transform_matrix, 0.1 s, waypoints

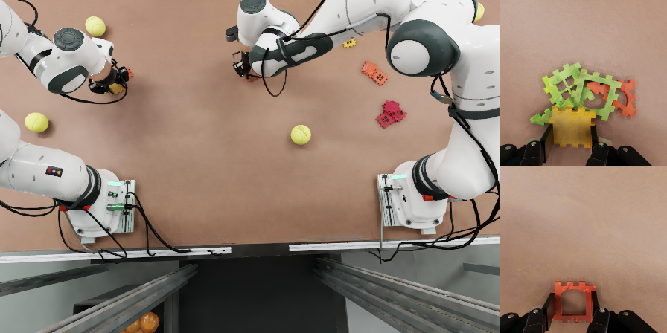R 426 0 10, 0 0 -100, 41 -91 0, 44. L 378 497 12, 12 7 -99, 49 -87 0, 44. Camera -168 23 1052, 22 -1 -97, -3 -100 0
right matrix: 0.911 0.411 0.001 0.426 0.411 -0.911 -0.003 0.000 -0.001 0.003 -1.000 0.010; gripper: 0.044
left matrix: 0.863 0.490 0.123 0.378 0.485 -0.872 0.070 0.497 0.141 -0.001 -0.990 0.012; gripper: 0.044

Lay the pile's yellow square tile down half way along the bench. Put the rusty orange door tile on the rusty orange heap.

right matrix: 0.912 0.411 -0.003 0.426 0.411 -0.912 0.002 -0.010 -0.002 -0.003 -1.000 0.050; gripper: 0.004
left matrix: 0.862 0.491 0.127 0.378 0.486 -0.871 0.071 0.497 0.146 0.000 -0.989 0.052; gripper: 0.004
